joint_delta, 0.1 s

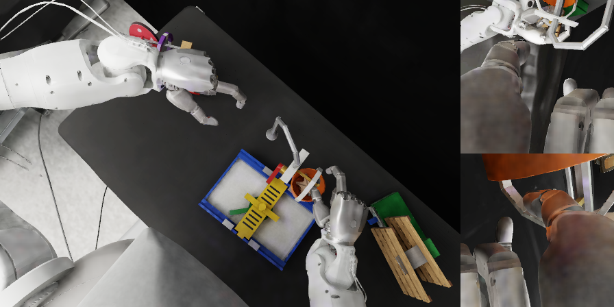R joints 51 -40 10 78 -97 -49 6, 510 -55 164, 46 78 -43, -83 20 -53, 23, tips -41 -83 194, -37 -111 193, -19 -80 96, 0 -82 92, 20 -87 81. L joints 113 -80 -32 106 -82 -8 25, 427 197 312, 6 -67 -74, 92 -26 31, 51, tips -48 71 199, -46 131 200, -17 78 100, 1 80 93, 21 83 84. Camera 261 25 998, 15 14 -98, 68 -73 0

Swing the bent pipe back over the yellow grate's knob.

R483493525501498513515503t500500500i500500500l500500500 L500500500500500500500501t500500500r500500500
